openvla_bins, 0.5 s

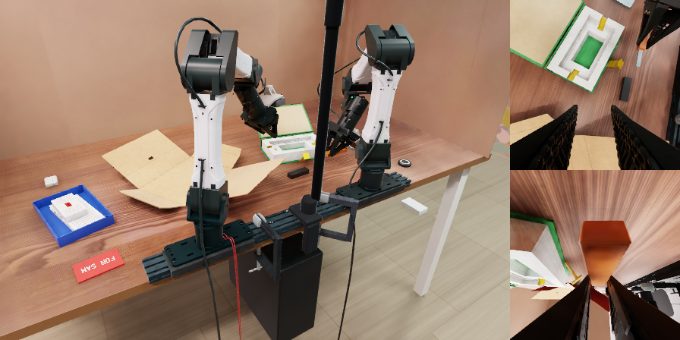R 246 -61 1144, -48 86 17, 51 43 -74, 19. L 43 -118 1094, 40 60 70, 69 30 -66, 45. Camera 565, 0 -87 -49

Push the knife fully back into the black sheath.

128 128 128 128 128 128 0 171 141 116 123 147 150 110
